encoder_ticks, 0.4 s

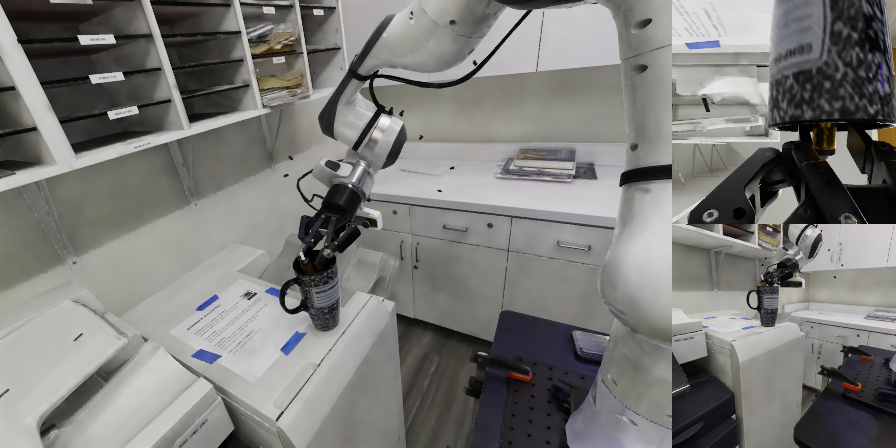R joints -31 17 4 -120 54 96 -142, 506 -23 165, 5 88 -48, -100 6 0, 34. Camera 158 400 510, 49 -74 -45, -86 -49 -13
1698,2237,2091,684,2659,3139,433,34

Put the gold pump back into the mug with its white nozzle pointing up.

1697,2241,2092,690,2660,3133,437,34
